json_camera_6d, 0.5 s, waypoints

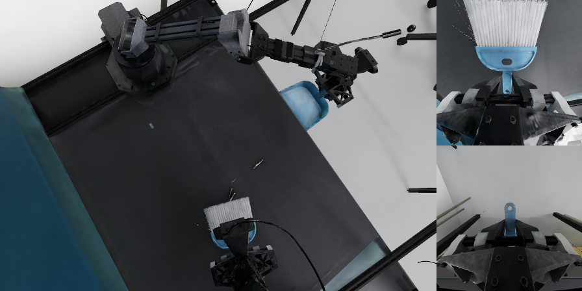R 368 -183 890, 10 11 99, 53 84 -15, 22. L 58 288 677, -2 9 100, 96 -26 4, 24. Camera 792, 0 -18 -98
{"right": {"position": [0.368, -0.183, 0.890], "rotation": [0.845, -0.535, -0.023, 0.526, 0.838, -0.146], "gripper": 0.022}, "left": {"position": [0.058, 0.288, 0.677], "rotation": [-0.267, -0.960, 0.080, 0.963, -0.265, 0.045], "gripper": 0.024}}

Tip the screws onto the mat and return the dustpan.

{"right": {"position": [0.367, -0.173, 0.882], "rotation": [0.858, -0.513, -0.027, 0.504, 0.851, -0.148], "gripper": 0.000}, "left": {"position": [0.008, 0.342, 0.686], "rotation": [-0.141, -0.989, -0.049, 0.990, -0.142, 0.017], "gripper": 0.000}}
